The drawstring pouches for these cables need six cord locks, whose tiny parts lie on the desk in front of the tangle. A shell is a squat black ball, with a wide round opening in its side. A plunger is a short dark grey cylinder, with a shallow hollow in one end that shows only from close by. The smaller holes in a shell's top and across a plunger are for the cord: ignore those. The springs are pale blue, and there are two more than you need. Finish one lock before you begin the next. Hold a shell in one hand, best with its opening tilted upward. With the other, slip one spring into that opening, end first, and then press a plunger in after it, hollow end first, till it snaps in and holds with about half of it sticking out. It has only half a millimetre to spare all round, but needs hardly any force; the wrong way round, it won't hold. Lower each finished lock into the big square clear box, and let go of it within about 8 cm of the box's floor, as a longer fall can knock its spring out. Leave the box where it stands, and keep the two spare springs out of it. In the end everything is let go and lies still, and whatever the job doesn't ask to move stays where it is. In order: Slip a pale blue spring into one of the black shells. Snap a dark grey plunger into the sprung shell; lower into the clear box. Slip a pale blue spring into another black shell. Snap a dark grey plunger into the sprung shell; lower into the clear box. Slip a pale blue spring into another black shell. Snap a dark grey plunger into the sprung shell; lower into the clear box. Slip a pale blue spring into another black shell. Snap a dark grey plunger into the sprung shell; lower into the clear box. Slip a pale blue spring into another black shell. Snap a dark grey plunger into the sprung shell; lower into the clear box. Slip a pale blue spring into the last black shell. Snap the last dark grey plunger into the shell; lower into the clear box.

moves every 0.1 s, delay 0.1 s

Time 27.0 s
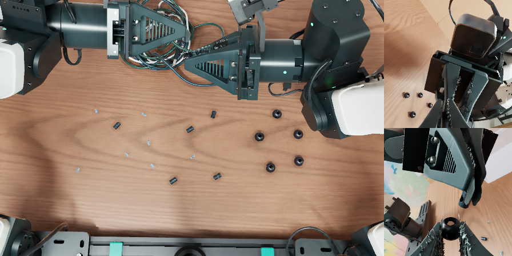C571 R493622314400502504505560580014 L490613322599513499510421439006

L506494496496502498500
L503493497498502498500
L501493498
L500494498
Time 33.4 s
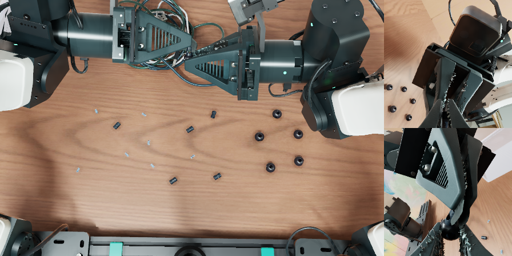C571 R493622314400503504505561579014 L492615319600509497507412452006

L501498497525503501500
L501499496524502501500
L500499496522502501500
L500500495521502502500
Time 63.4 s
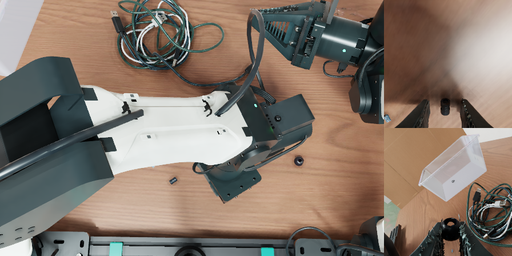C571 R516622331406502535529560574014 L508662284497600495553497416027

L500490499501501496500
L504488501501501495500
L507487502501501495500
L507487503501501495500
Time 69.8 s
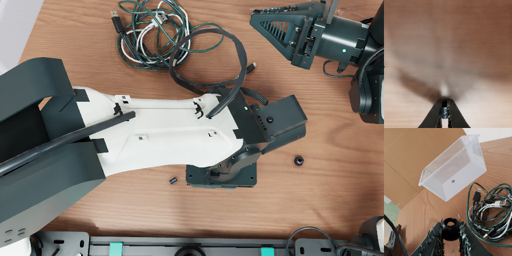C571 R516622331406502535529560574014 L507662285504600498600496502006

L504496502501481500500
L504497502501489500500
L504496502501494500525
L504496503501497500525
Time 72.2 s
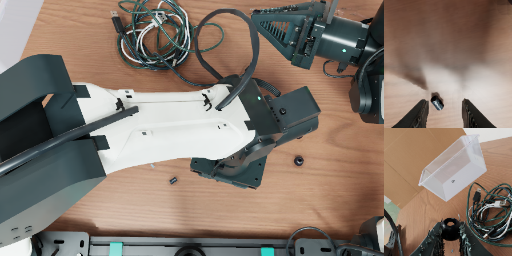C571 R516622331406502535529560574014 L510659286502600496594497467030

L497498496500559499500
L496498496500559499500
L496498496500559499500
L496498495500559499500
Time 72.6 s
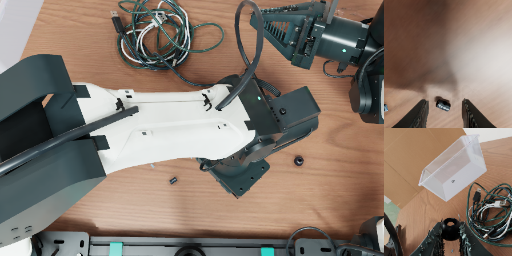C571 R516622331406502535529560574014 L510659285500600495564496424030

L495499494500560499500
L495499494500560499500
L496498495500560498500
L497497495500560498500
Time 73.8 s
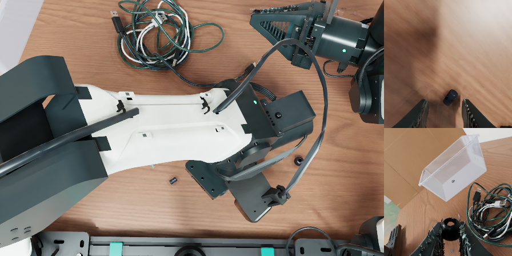C571 R516622331406502535529561574014 L507660284492600498423492437030

L499495493499535497500
L499495494499530497500
L500495494500522497500
L500495494500517497500
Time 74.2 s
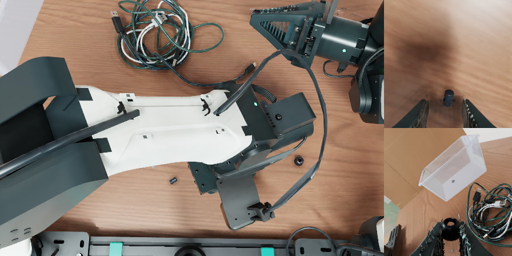C571 R516622331406502535529561574014 L506660284491600499407492463030

L499495494500512497500
L500495494499508497500
L500495494499506497500
L500494494499505496500
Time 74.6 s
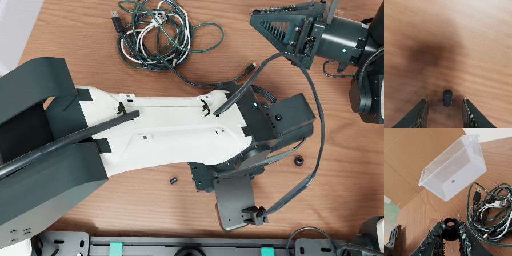C571 R516622331406502535529561574014 L506661284491600500404491472030

L500494494499504496500
L501495495499503497500
L501498495
L501500495
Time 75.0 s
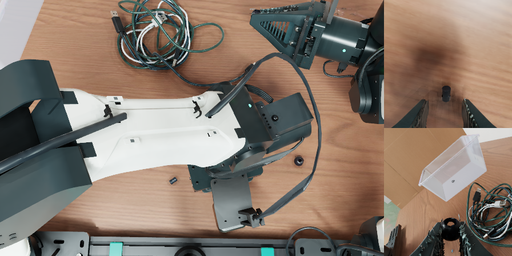C571 R516622331406502535529561574014 L506659283493600501403494475030

L500500497
hold
hold
hold
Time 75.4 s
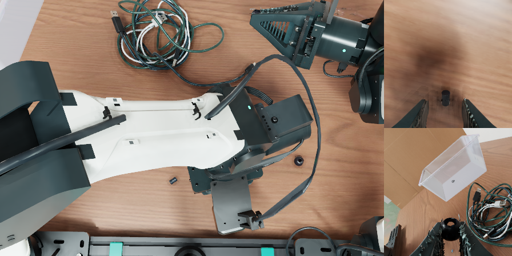C571 R516622331406502535529561574014 L506659282494600500403494476030

hold
hold
L500503498500500500494
L501505496500501500494
L500506494
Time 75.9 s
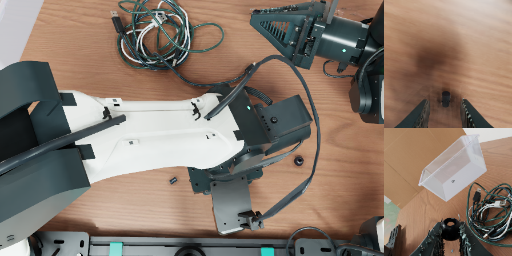C571 R516622331406502535529561574014 L506659282495600499403495476026

L500506494
L500507495
L500508497
L500508498
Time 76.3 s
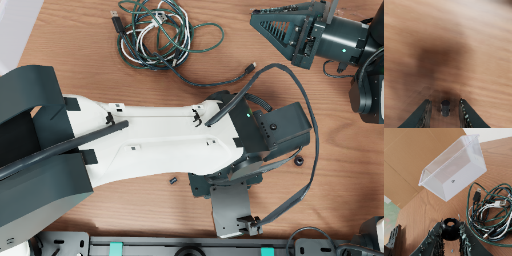C571 R516622331406502535529561574014 L506661281495600500403496477024

L498509498
L498508498
L498507498
L498507498
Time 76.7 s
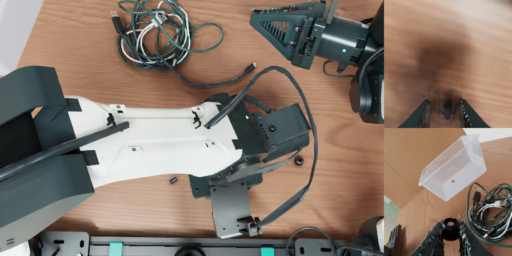C571 R516622331406502535529561574014 L507661281496600500403496478024

L498507498
L498506499
L498506499
L498505499
L499502500
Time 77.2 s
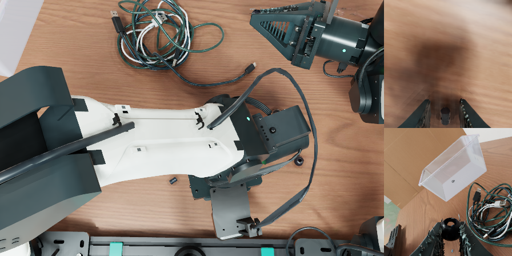C571 R516622331406502535529561574014 L506662280495600500403495477024

hold
hold
L500501500500500500494
L500501500500500500494
L500501499500500500489
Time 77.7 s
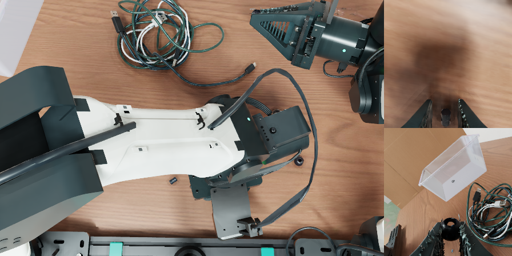C571 R516622331406502535529561574014 L507662280495600500403495477020

L499501499500500501490
L498501499499500501492
L498501500500500501495
L499501500500500501495
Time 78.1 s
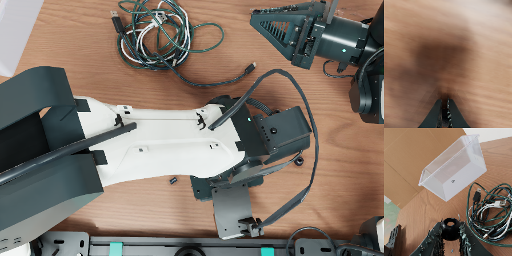C571 R516622331406502535529561574014 L507662280496600500403496477006

L498501500500500501495
L500495501499498500500
L501490503499497499504
L502481507496489494500
L507473512495481489500
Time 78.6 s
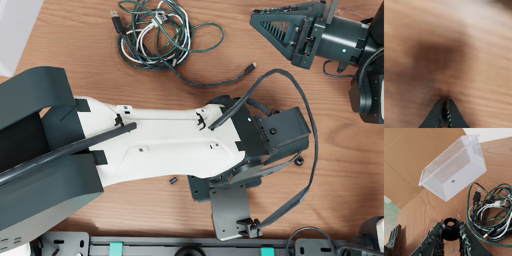C571 R516622331406502535529561574014 L506662280494600498403494476006

L508463519493470483500
L508455522491463478500
L506453522488458475500
L502457520485456475500
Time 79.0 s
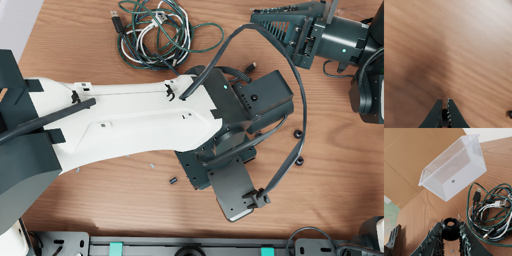C571 R516622331406502535529561574014 L505655285507599490414501449006

L501460518482457475500
L500460518481457475500
L500459519479458474500
L499457519477459473500
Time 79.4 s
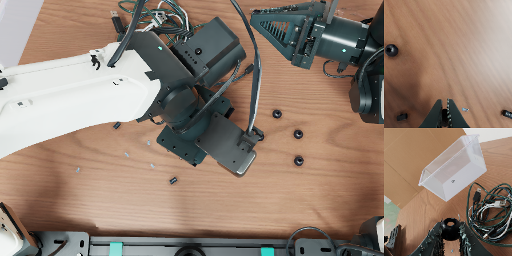C571 R516622331406502535529561574014 L503647293535592484447505415006

L497456520475461472500
L495455520474462471500
L493454520472465470500
L492452519470467469500
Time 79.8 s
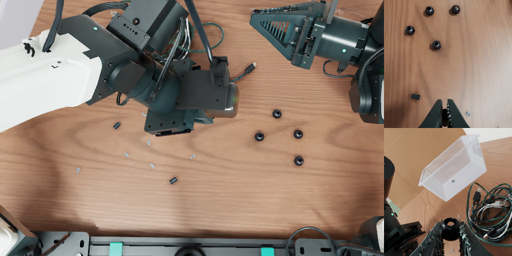C571 R516622331406502535529561574014 L500639302563576486488491401006

L490450520468470468500
L489448519467473467500
R496501497500499500500 L487448519466477467500
R493502493500497500500 L486448517465481467500
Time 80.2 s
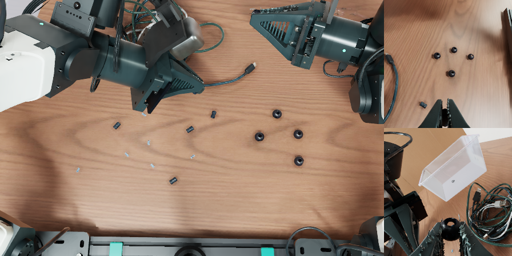C571 R516622331406502535529561574014 L496629311586550493515462409006

R483503484500493500500 L488452512467487471500
R474505476500489500500 L489458507468492476500
R464506466500485500500 L492466503472496481500
R461508460499483500500 L494474502476498485500
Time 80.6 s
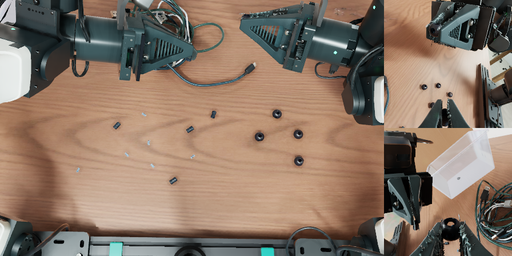C571 R511622328404502529524560576014 L492618319597523499514434426006

R462508461499484500500 L497484500480499489500
R466507465499486500500 L499490500484500493500
R473505473498489500500 L500494499488500496500
R478504479498491499500 L500494499494499497500
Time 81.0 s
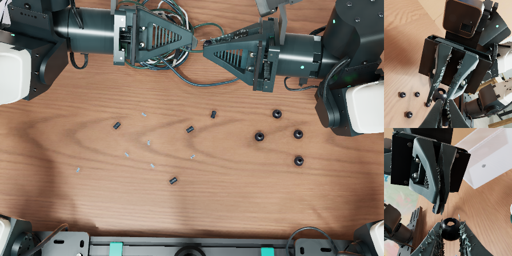C571 R498622318401501512510559580014 L492614320599512497508421440006

R485501488498494499500 L500494499
R490499494499497500500 L499495499
R494496498 L499495500
R495496499 L499494500
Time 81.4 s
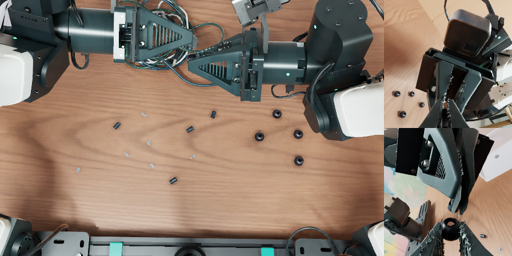C571 R494623314400502505506561579014 L492614320599511497507417444006

R496497500 L499494500
R496497500 L499495499
R496497501 L499495499
R496497501 L499496499
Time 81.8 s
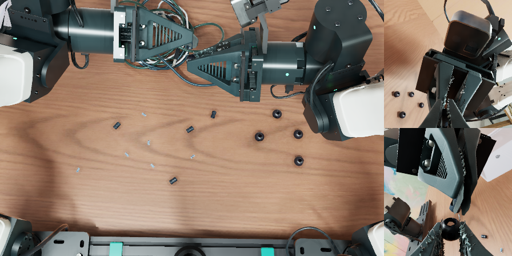C571 R494623313400502505505561579014 L492614320599510497507417444006

R497498501 L500495499
L500495499
L500496499
L500498500
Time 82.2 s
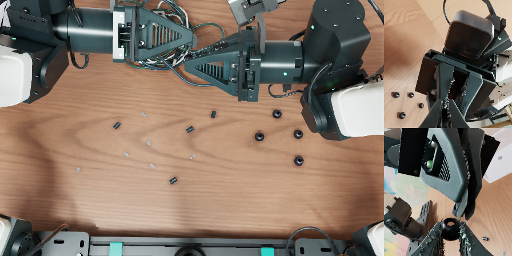C571 R493622313400502504504560580014 L492613320599510497507418443006

hold
hold
hold
L499501499488499500500
L498503498476498499500
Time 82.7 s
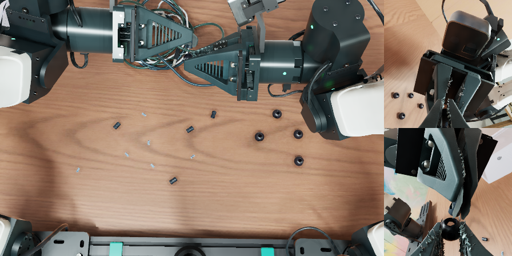C571 R493622314400502504504560580014 L492613320599510497507418443006

L498504498474498499500
L499505497475498499500
L499504498483498500500
L499505499489498500500
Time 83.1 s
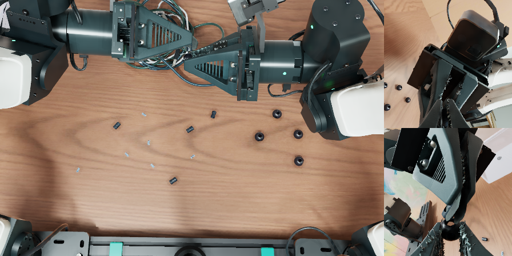C571 R493622314400502504504560580014 L492613319600509497507408461006

L499504499494499500500
L499505499496499500500
L499504499497499500500
L499505499
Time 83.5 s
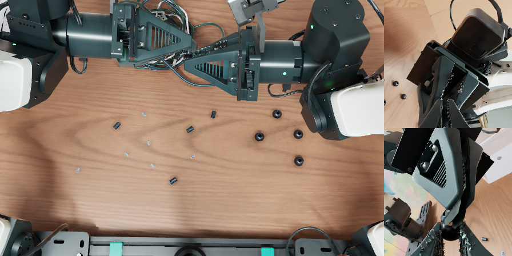C571 R493622314400502504504560580014 L492614319600509497507406466006

L500505499
L500504500
L500504500
L500504500
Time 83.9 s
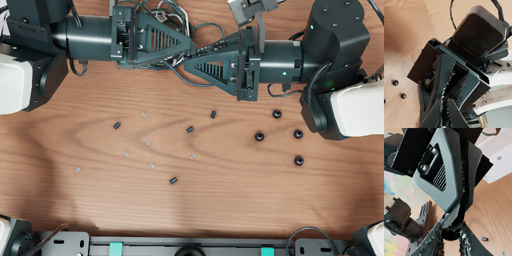C571 R493622314400502504504560580014 L492615318600508497507406467006

L500504500
L500503501
L500503501
L500503501
L500503501
L500503501
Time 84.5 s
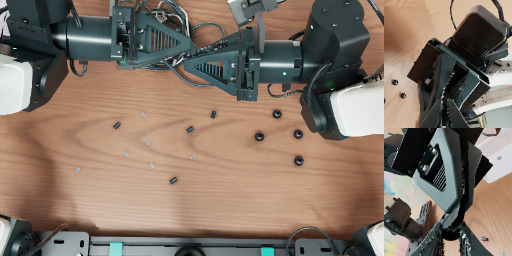C571 R493622314400502504504560580014 L492615318600508497507406467006

L500503501
L500503501
L500503501
L500503501
L500503501
L500502501
L500502500
hold
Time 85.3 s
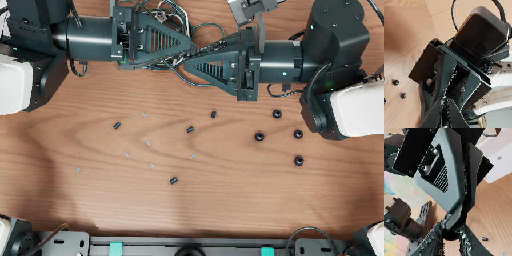C571 R493622314400502504504560580014 L492615318600509498507406468006

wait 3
L500501500
L499502500
L500502500502501500500
L500502500503501500500
L500501500510502501500
L500501499516503501500
L500499499521503501500
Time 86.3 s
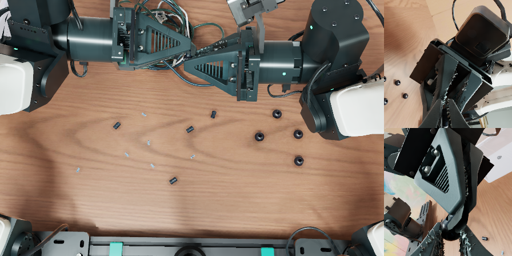C571 R493623313400502504504561579014 L492616318600509498508407465006

R501498500 L500498499524503501500
R501497500 L500498498525504501500
R501497500 L500497497526504501500
R501497500 L501497497526503501500
